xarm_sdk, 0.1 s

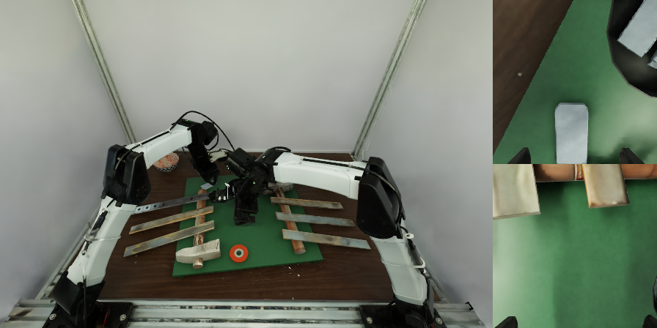R 278 29 104, 13 33 -94, 99 4 15, 86. L 455 153 82, 11 -15 -98, -80 -60 1, 62. Camera -167 7 665, 77 0 -63, 1 -100 1
right.set_servo_cartesian([278.0, 29.1, 103.9, 171.0, -18.7, 95.1])
right.set_gripper_position(824)
left.set_servo_cartesian([455.3, 153.2, 82.1, 179.7, -10.9, -52.8])
left.set_gripper_position(598)

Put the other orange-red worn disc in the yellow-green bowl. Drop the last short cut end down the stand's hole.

right.set_servo_cartesian([231.3, 23.2, 103.4, 175.1, -15.4, 91.8])
right.set_gripper_position(838)
left.set_servo_cartesian([455.6, 157.6, 67.2, 179.9, -8.3, -52.8])
left.set_gripper_position(596)
